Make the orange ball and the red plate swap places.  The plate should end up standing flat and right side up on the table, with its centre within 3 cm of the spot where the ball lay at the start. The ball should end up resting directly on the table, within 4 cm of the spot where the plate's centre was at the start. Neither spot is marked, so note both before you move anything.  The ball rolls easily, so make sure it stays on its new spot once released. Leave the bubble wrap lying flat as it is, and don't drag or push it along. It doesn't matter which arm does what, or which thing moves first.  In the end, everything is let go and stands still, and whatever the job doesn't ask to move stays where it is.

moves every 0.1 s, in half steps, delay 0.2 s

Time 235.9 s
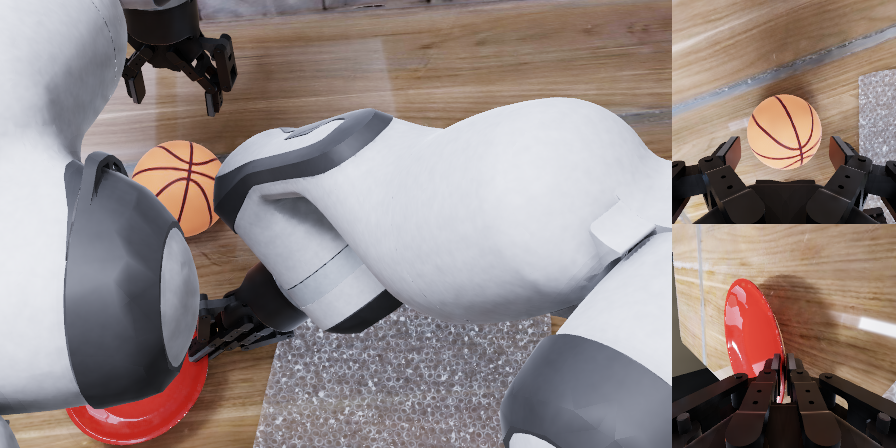C555 R466710353432572486570570518005e545579293 L456681415498600493598500480079e458591302

R484486502497500506495
R475478505497500508495
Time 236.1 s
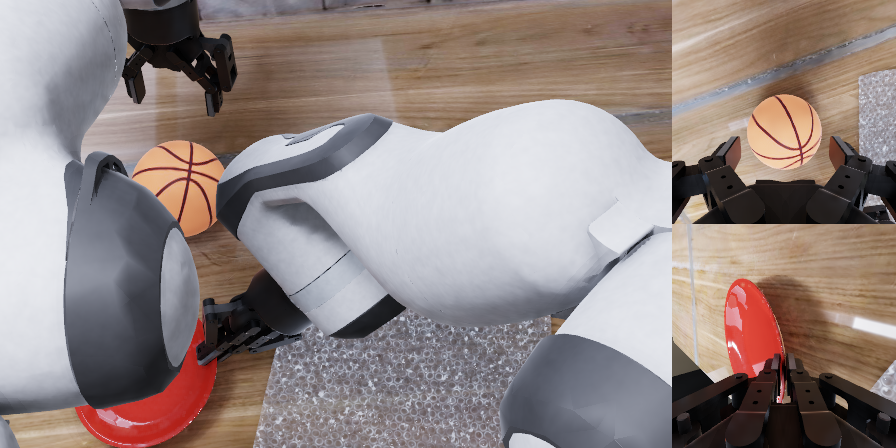C555 R468712353434574486572567519005e545579293 L456681415498600493598500480079e458591302

R473474504497500508495
R473474504497500510495
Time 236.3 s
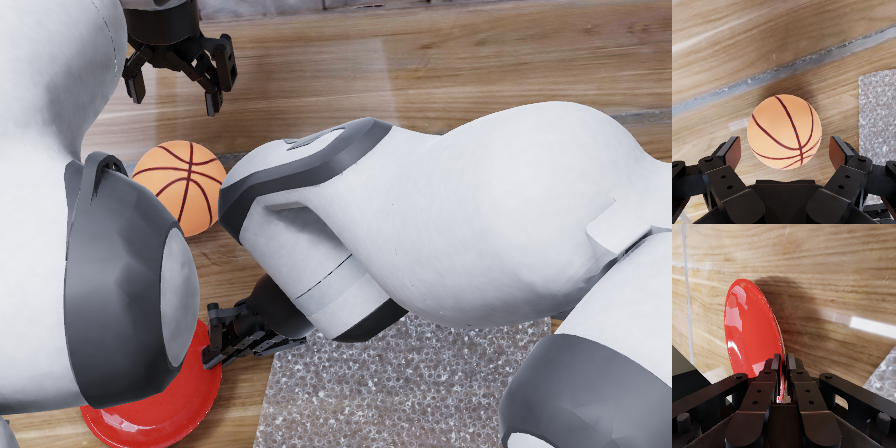C555 R469713353434574486572567519005e544579293 L456681415498600493598500480079e458591302

R473462506496500512495
R473448506494502513495
R475432509492502517495
R476414511489502521495
R479410509489504523495
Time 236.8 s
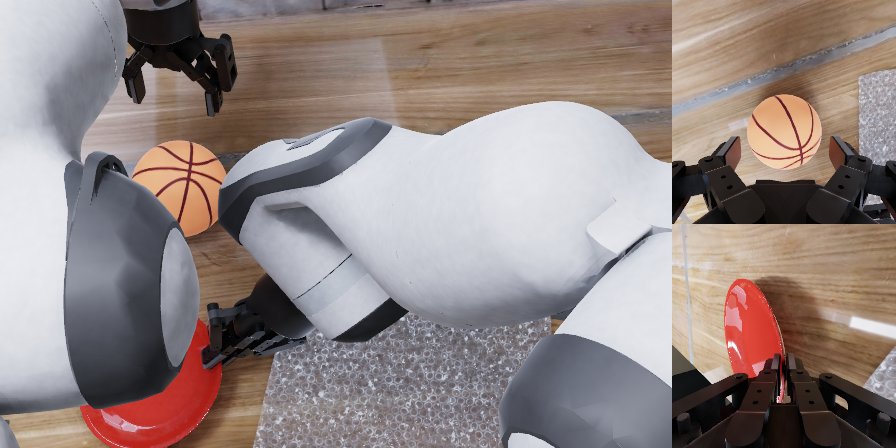C555 R469712353434574486572567519005e545579293 L456681415498600493598500480079e458591302

R481410507487504522495
R483424504487504518495
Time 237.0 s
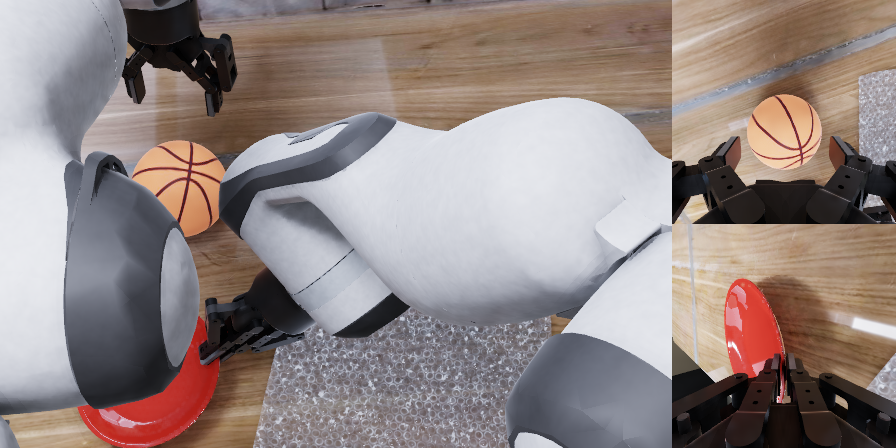C555 R468709354432572486570569519005e546578292 L456681415498600493598500480079e458591302

R482438499488502516495
R480448497488502514495
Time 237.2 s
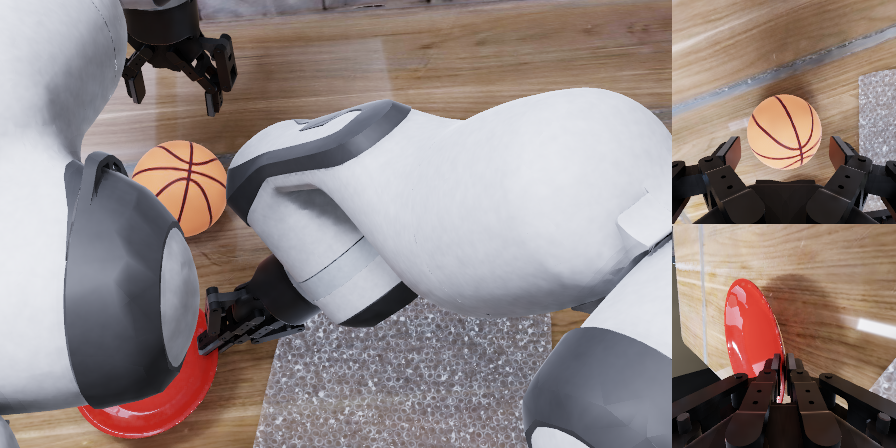C555 R468706354431571486569571518005e547577292 L456681415498600493598500480079e458591302

R480454495490502515495
R480454497490502513495
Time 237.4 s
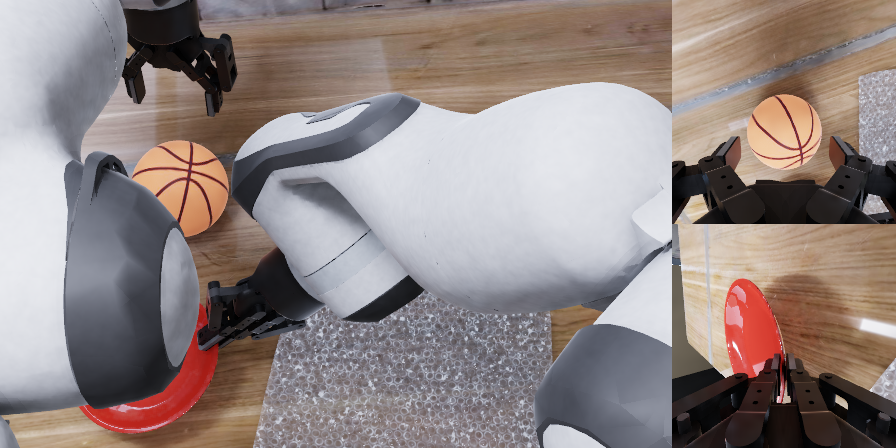C555 R468705354430570486568571517005e548576292 L456681415498600493598500480079e458591302

R480454499490502513495
R478452499490502513495
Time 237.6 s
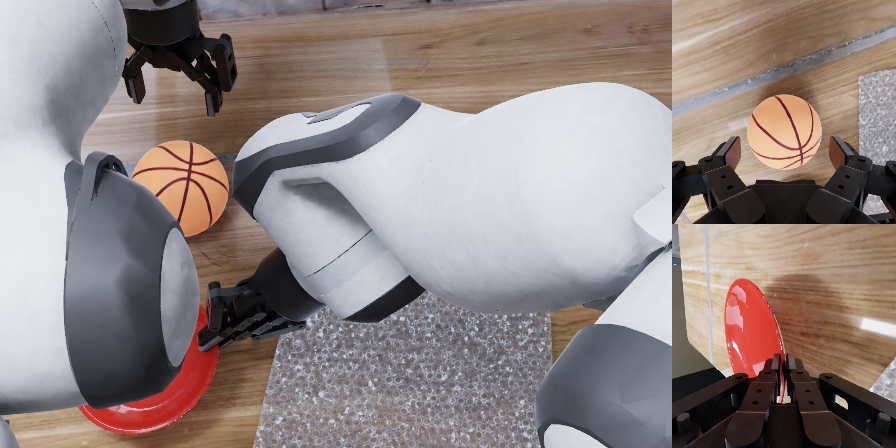C555 R469706354430570486568571517005e548576292 L456681415498600493598500480079e458591302

R478452499490502513495
R478452499490502513495
R478452499490502513495
R478452499490502513495
R482456501492500513495
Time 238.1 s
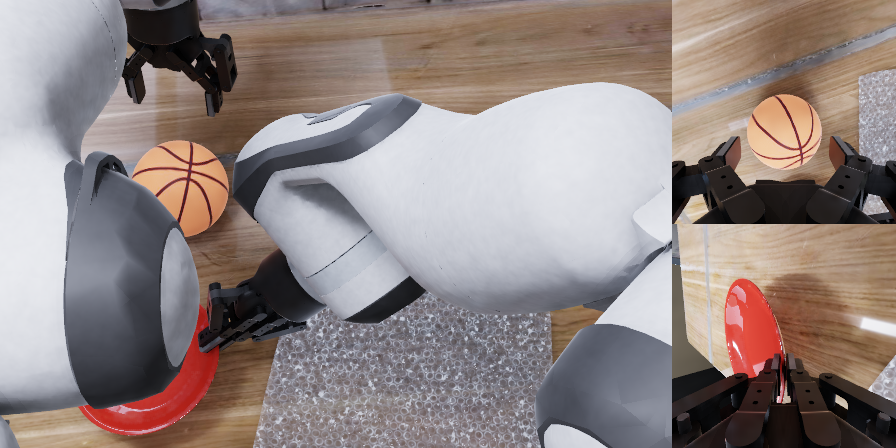C555 R468705354430570485568572516005e548576292 L456681415498600493598500480079e458591302

R487468504495500509495
R492484503
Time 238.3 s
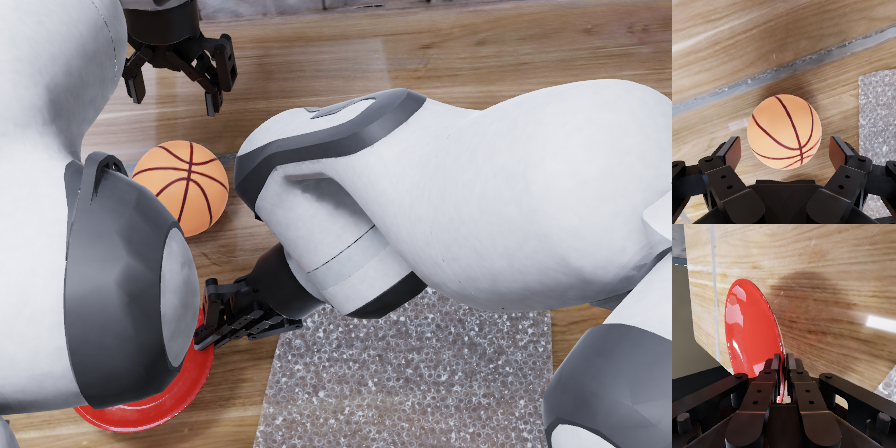C555 R467701354428567484566574515005e549575291 L456681415498600493598500480079e458591302

R494498501
R494502497
